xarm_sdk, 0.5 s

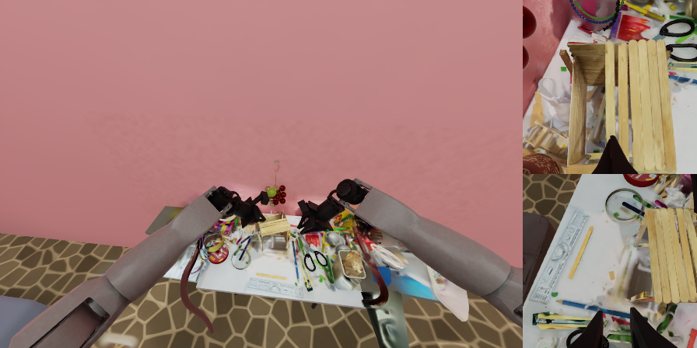R 525 -82 186, -13 63 -77, 98 21 1, 19. L 592 55 150, 13 -68 -73, -98 -20 1, 0. Base. Camera 157 58 755, 76 0 -65, 1 -100 0
right.set_servo_cartesian([525.2, -82.4, 186.5, 179.0, -40.0, 102.9])
right.set_gripper_position(182)
left.set_servo_cartesian([592.0, 55.2, 150.2, 179.1, -43.5, -78.0])
left.set_gripper_position(0)
base.move(0.0, 0.0, 0.0)

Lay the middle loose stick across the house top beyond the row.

right.set_servo_cartesian([523.3, -82.8, 185.0, 179.4, -40.1, 102.8])
right.set_gripper_position(247)
left.set_servo_cartesian([592.2, 55.4, 148.1, 180.1, -39.8, -78.4])
base.move(-0.1, 0.0, 0.0)
